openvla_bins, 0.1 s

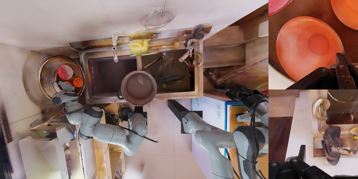R 578 -13 602, 4 -57 82, -100 3 7, 88. L -708 -7 1150, -25 -29 92, 84 40 36, 3. Camera 1314, -8 12 -99

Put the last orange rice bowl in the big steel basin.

128 128 128 128 128 128 255 128 128 129 128 128 128 84
